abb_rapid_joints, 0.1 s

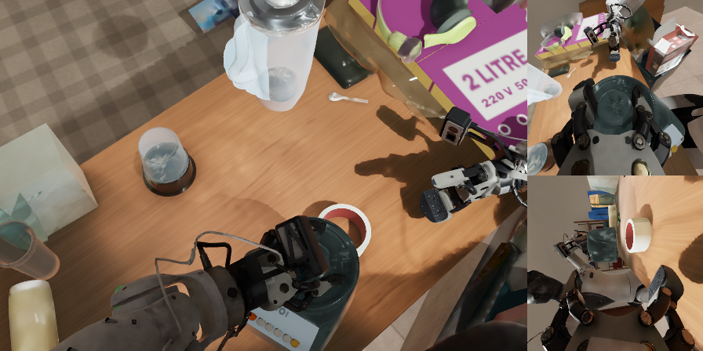R joints -16 2 -4 -87 81 -26 75, 342 -336 102, 27 95 -16, -5 -15 -99, 119. L joints 132 74 -128 -112 0 -13 32, 327 -122 195, -4 -94 -34, -97 11 -19, 60. Camera 205 45 847, 37 -21 -90, -50 -87 0
T_ROB_R: MoveAbsJ [-16.2,1.9,-3.7,-86.9,80.8,-25.6,75.0], vmax, fine, tool0;
T_ROB_R: g_MoveTo 119.4;
T_ROB_L: MoveAbsJ [131.7,74.5,-128.5,-111.9,-0.5,-12.8,32.3], vmax, fine, tool0;
T_ROB_L: g_MoveTo 59.9;

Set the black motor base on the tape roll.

T_ROB_R: g_MoveTo 120.2;
T_ROB_L: MoveAbsJ [130.7,76.6,-131.6,-116.1,-10.4,-2.3,27.4], vmax, fine, tool0;
T_ROB_L: g_MoveTo 18.7;
